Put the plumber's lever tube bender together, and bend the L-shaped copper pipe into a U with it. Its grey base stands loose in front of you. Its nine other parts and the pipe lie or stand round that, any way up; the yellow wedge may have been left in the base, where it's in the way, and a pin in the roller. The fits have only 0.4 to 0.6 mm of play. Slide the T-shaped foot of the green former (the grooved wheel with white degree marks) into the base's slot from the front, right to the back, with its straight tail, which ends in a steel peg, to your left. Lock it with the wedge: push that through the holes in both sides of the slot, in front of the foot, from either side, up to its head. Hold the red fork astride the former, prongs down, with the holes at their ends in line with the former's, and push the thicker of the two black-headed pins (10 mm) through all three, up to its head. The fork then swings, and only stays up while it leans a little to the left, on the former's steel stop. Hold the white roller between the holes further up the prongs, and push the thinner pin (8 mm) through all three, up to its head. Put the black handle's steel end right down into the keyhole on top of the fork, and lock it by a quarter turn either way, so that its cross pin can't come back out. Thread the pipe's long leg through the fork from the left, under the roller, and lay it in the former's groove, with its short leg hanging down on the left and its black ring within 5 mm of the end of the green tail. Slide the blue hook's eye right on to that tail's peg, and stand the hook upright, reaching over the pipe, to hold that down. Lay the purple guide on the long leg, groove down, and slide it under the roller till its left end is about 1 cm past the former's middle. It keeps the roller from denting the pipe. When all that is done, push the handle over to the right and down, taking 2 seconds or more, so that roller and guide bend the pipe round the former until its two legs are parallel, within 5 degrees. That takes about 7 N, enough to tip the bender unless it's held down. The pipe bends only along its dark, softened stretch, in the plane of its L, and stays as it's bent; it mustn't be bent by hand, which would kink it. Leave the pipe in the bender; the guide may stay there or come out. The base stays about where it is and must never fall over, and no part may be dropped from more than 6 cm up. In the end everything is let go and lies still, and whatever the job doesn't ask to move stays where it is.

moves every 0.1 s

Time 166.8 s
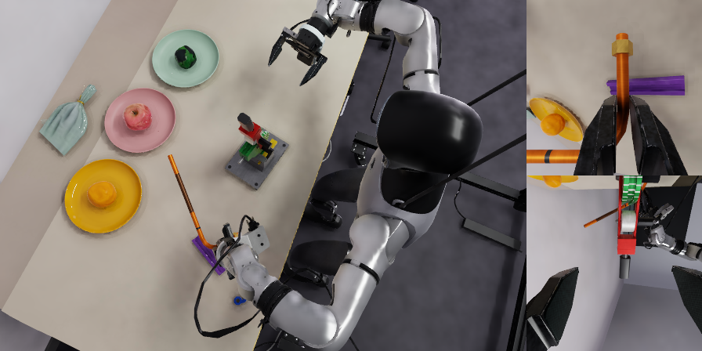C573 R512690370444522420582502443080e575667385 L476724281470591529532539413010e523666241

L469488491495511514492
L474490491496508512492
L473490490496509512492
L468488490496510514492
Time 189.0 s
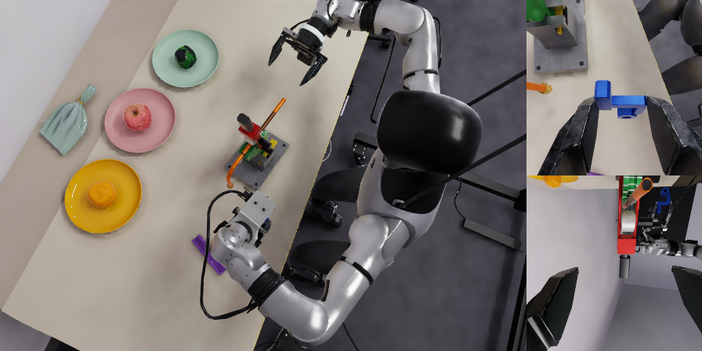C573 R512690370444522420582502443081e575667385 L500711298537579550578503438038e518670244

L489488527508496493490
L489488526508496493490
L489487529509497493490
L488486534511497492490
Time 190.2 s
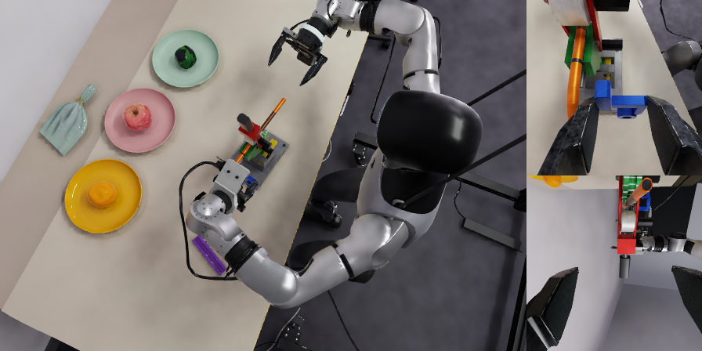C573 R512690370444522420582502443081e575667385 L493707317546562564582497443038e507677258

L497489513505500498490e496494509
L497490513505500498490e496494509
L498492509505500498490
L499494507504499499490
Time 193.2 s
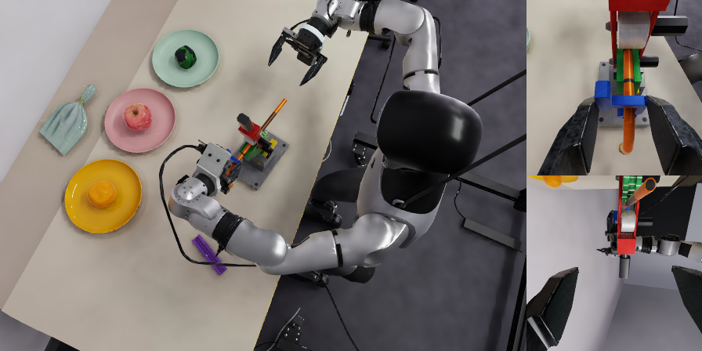C573 R512690370444522420582502443081e575667385 L485705326547556568583499444038e504676273

L499503497
L499502498
L500502498
hold
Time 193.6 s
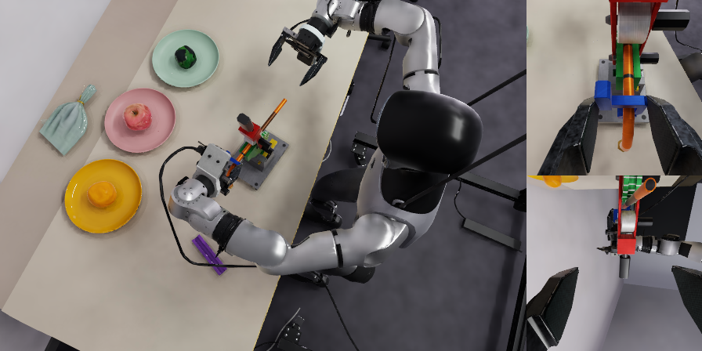C573 R512690370444522420582502443081e575667385 L484705326547557567583498444038e504676273

hold
hold
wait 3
L500499500501501501490
L500499501
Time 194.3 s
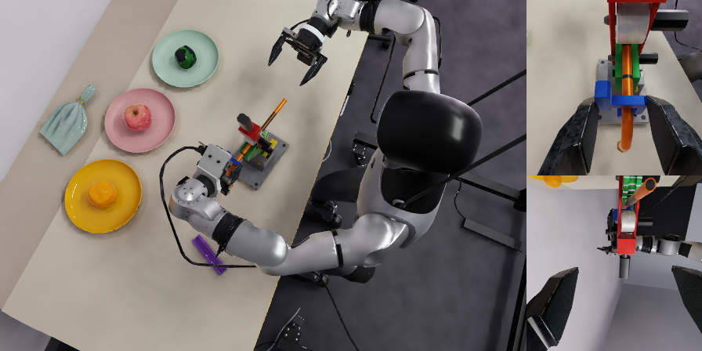C573 R512690370444522420582502443081e575667385 L485705326547557567583498444038e504676272

L501498501
hold
hold
hold
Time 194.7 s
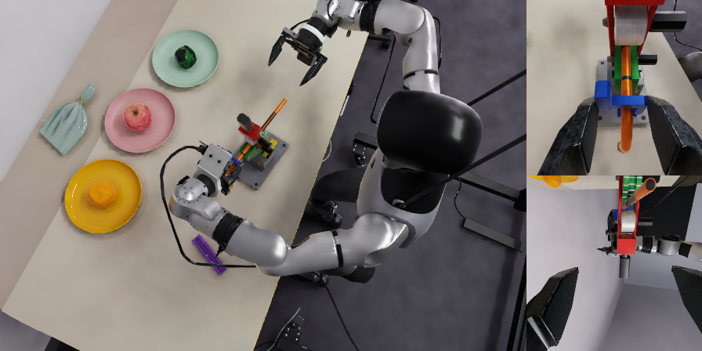C573 R512690370444522420582502443081e575667385 L485705326547557567582499443038e504676272

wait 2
L500500501
L501500502
L501500503
L502500503
L502500502
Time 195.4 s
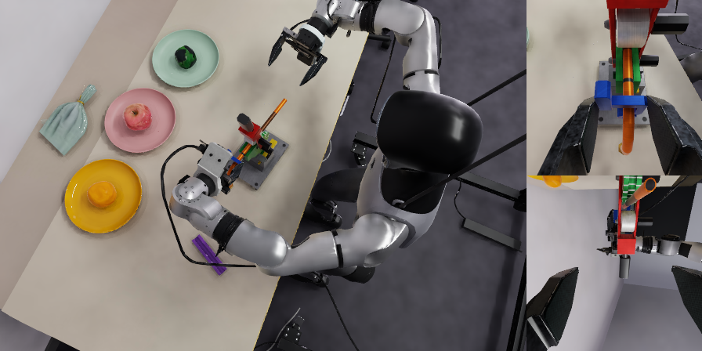C573 R512690370444522420582502443081e575667385 L485705326547557568583499444038e504676272

L503500503
L502500503
L502501503
L503501504
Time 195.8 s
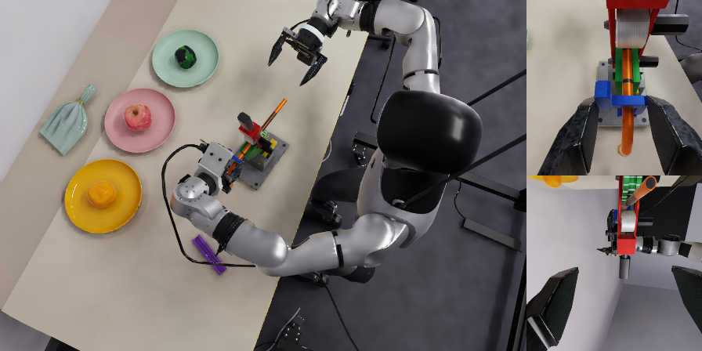C573 R512690370444522420582502443081e575667385 L485705327547557568583499444038e504676272

L504500506
L505500506
L504501506
L504500505e500494502
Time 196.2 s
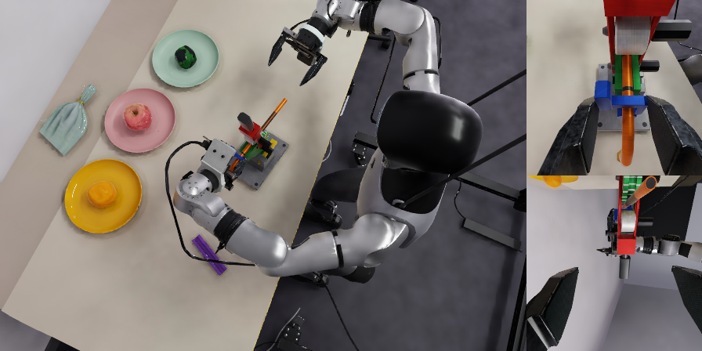C573 R512690370444522420582502443081e575667385 L487705329547557567583499444038e504676272

L502500502e500494502
L502500501
hold
hold
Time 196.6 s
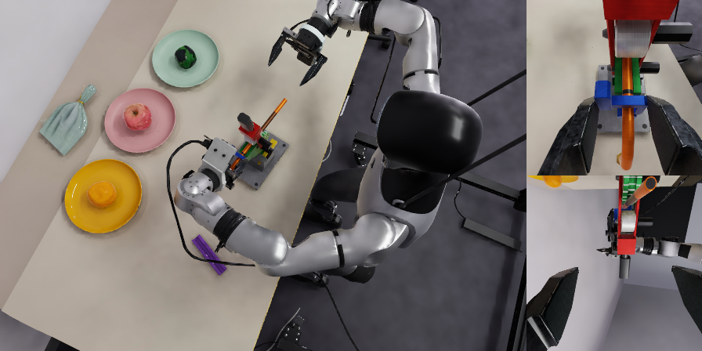C573 R512690370444522420582502443081e575667385 L487705329547557568583499444038e504674272

hold
L501500501500502500490
L501500502
L502500503
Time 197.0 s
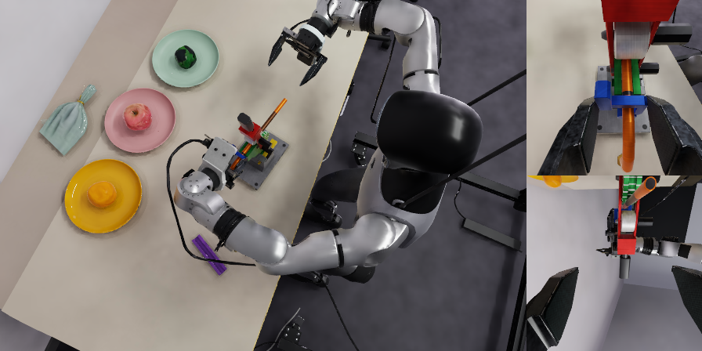C573 R512690370444522420582502443081e575667385 L487705329548557567582499443038e504674273

L502500504500501500490
L504500505
L504500505
L503500504
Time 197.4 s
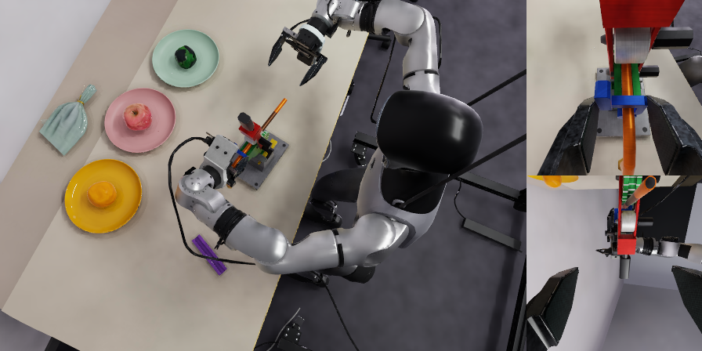C573 R512690370444522420582502443081e575667385 L488705330548557567582499442038e503674273

L502500502
L502500502
L502500502
L502500502
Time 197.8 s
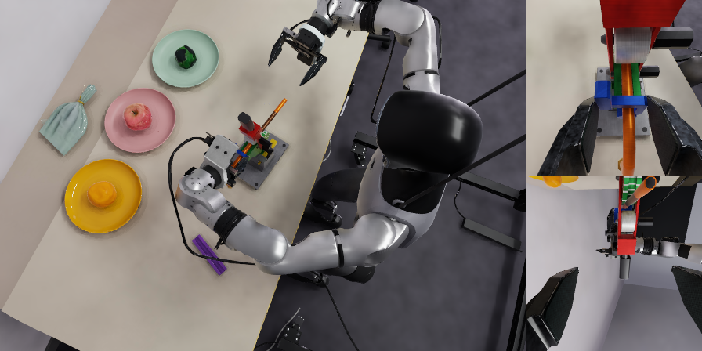C573 R512690370444522420582502443081e575667385 L488705330548557567582499442038e503674273

L502500502
L501500502
L500500500
hold
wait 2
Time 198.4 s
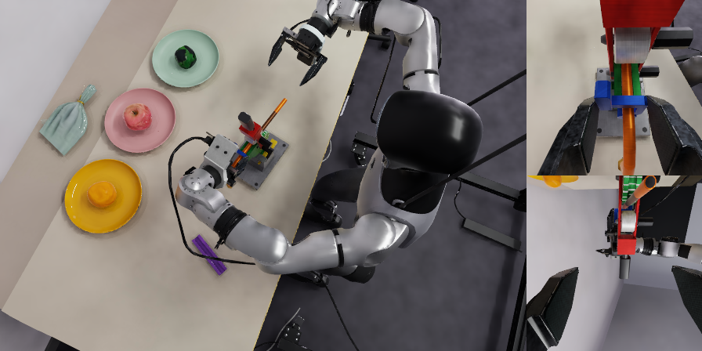C573 R512690370444522420582502443081e575667385 L488705330548557567582499442038e503674273

L500500500500500500516
L500500500500500500516
L500500500500500500513
L499501498
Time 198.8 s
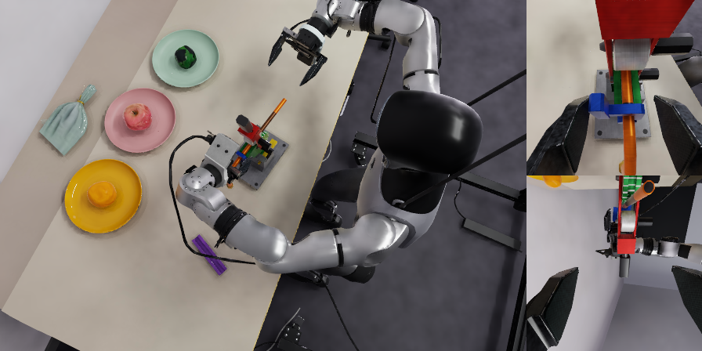C573 R512690370444522420582502443081e575667385 L488705331549557566581499441052e503674273

L498501498
L499501498
L498501499
L497498496
L495496494
L493492489500498501500
